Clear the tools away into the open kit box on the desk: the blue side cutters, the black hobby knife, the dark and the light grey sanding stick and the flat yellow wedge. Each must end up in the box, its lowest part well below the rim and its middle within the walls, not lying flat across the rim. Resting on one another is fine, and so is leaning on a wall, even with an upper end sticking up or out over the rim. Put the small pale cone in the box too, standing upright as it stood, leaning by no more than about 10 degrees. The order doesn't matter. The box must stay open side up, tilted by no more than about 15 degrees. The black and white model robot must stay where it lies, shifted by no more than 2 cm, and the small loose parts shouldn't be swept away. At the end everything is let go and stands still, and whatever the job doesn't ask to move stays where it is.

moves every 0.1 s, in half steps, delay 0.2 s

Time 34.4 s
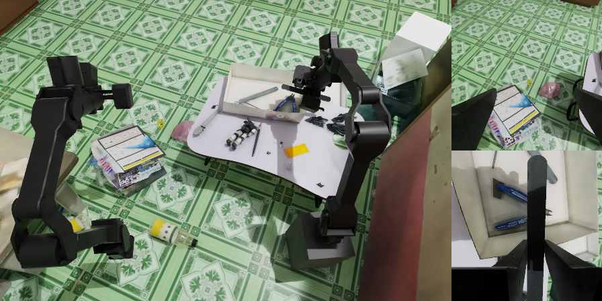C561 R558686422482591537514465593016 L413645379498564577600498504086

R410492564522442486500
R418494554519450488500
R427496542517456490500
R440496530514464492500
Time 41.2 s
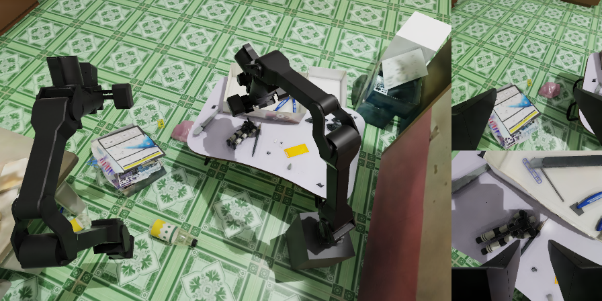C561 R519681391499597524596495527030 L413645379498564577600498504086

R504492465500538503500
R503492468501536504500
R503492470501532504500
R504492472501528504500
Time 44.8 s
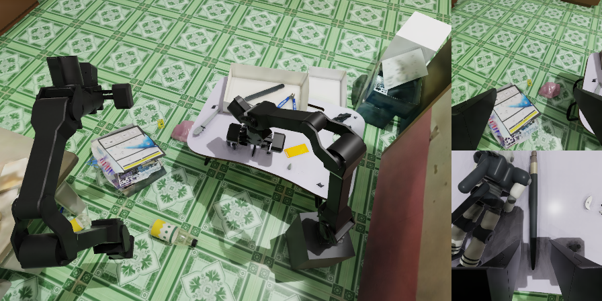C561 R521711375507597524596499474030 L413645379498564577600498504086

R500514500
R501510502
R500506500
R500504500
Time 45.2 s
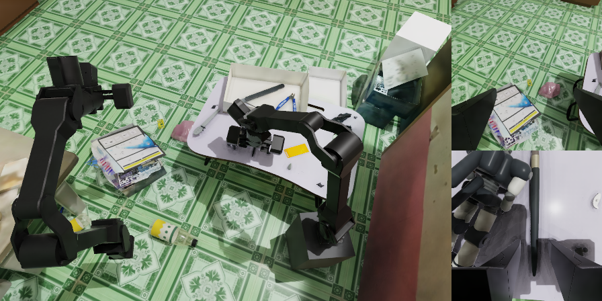C561 R521713375507597524596499474030 L413645379498564577600498504086

R500502500500500500476
R502502499500500500476
R500500500500500500489
hold
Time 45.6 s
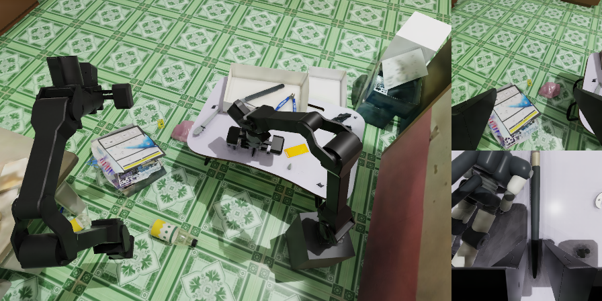C561 R521714375507597524596500474006 L413645379498564577600498504086

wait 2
R504498499500500500506
R509498496
R512498493
R514500492
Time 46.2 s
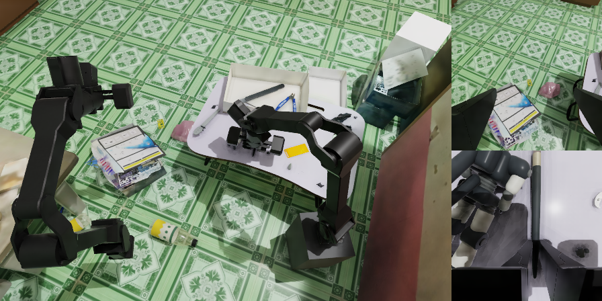C561 R522714374507597524596499473006 L413645379498564577600498504086

R514500492
R514500492
R508494494
R502488499
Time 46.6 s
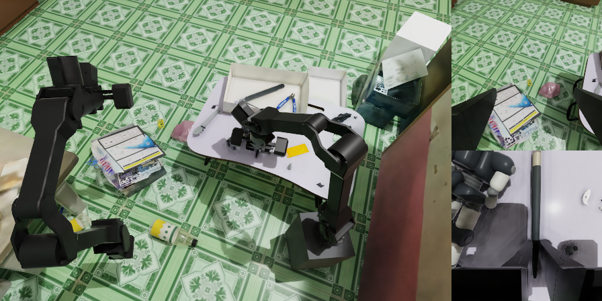C561 R525714373508597524596499473006 L413645379498564577600498504086

R500480500
R500472500
R500470500
R500470500
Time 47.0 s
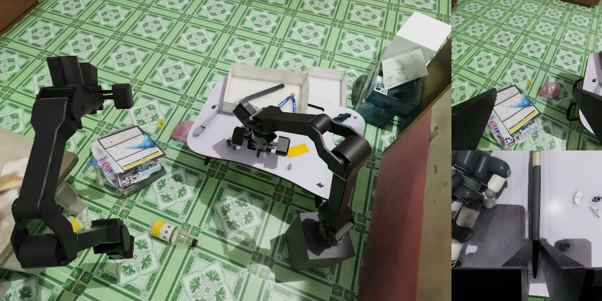C561 R525710373508597524596499473006 L413645379498564577600498504086

R500470500
R500468500
R500468500
R500468500
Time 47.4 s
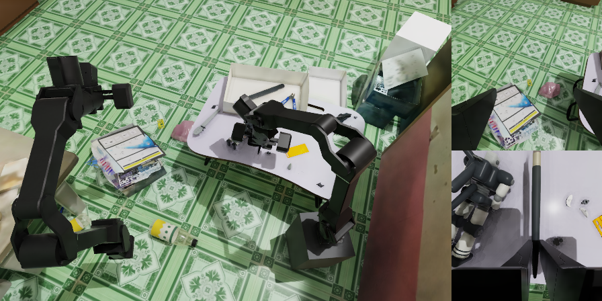C561 R525704373508597524596499473006 L413645379498564577600498504086

R500470500
R500470500
R500470500
R500470500
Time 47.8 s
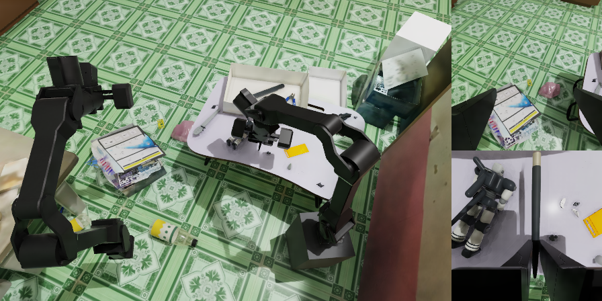C561 R525698373508597524596499473006 L413645379498564577600498504086

R500470500
R500470500
R500470500
R500468500
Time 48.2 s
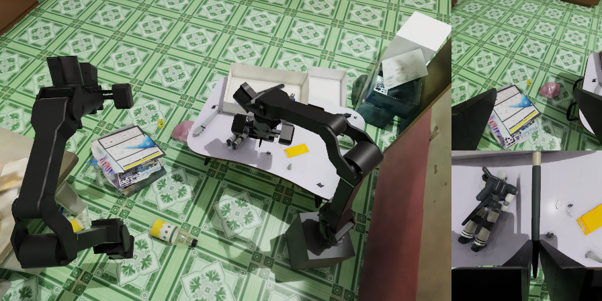C561 R525693373508597524596499473006 L413645379498564577600498504086

R502470499
R500470500
R500480500
R499494498
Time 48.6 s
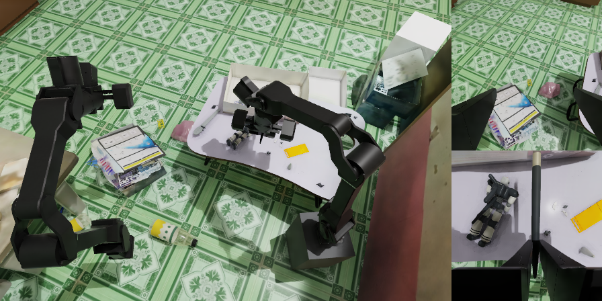C561 R525687373507597524596499473006 L413645379498564577600498504086

hold
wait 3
R500498507500502500500
R500496527503504500500
R502496556502510503500
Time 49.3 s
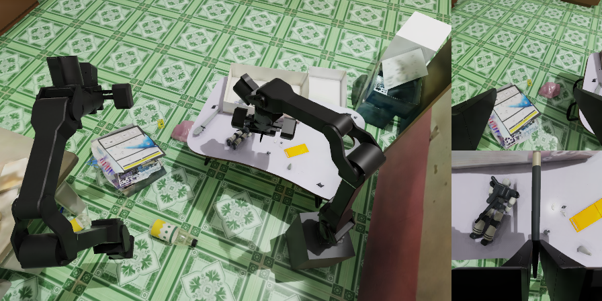C561 R525686374507597524596499473006 L413645379498564577600498504086

R508498581501514502500
R514498602502518503500
R523504612502522503500
R535510618504524502500
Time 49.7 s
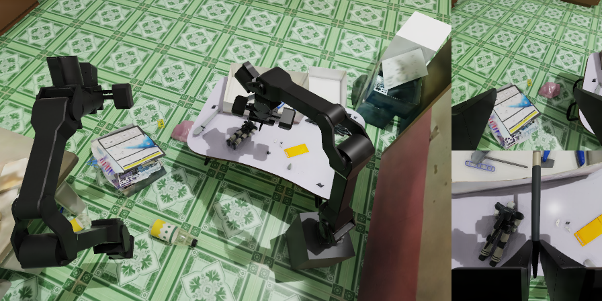C561 R527686391509597525593501462006 L413645379498564577600498504086

R545516618504522502500
R554520609502520503500
R559522596502520503500
R554524579501518502500
